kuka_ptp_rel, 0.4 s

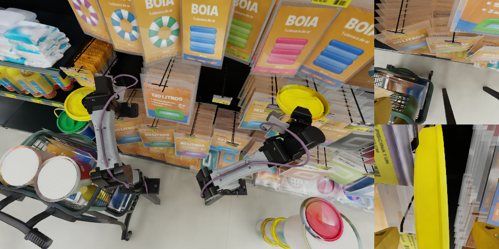R joints -70 50 69 -32 -44 -104, 194 -425 1267, 90 -42 -16, 18 2 98, 61. L joints 13 78 97 -84 7 12, 274 276 1151, 45 -1 -89, -1 -100 1, 94. Camera -172 2 1838, 49 -2 -87, 1 -100 2

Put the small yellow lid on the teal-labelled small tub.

R: PTP_REL {A1 0.40, A2 0.54, A3 0.19, A4 0.15, A5 0.36, A6 -0.10}
R: GRIP(43.1)
